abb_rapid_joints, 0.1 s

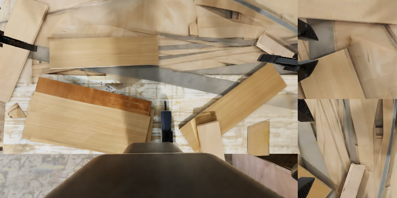R joints 19 -41 -48 -120 -78 88 -23, 336 -518 118, 49 -10 -87, -20 -98 -1, 103. L joints -12 58 -3 -102 -11 83 -67, 405 542 93, 22 1 -98, -31 -95 -8, 41. Camera 146 14 561, 5 -2 -100, 0 -100 2
T_ROB_R: MoveAbsJ [19.1,-40.7,-47.9,-119.9,-77.8,88.2,-23.1], vmax, fine, tool0;
T_ROB_R: g_MoveTo 103.0;
T_ROB_L: MoveAbsJ [-12.3,58.5,-3.0,-102.3,-11.3,82.6,-67.2], vmax, fine, tool0;
T_ROB_L: g_MoveTo 40.6;

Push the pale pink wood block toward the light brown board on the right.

T_ROB_R: MoveAbsJ [15.2,-45.8,-42.1,-106.0,-104.4,85.1,-56.5], vmax, fine, tool0;
T_ROB_L: MoveAbsJ [-29.4,61.5,-21.8,-87.5,-13.0,78.1,-70.1], vmax, fine, tool0;
T_ROB_L: g_MoveTo 39.8;
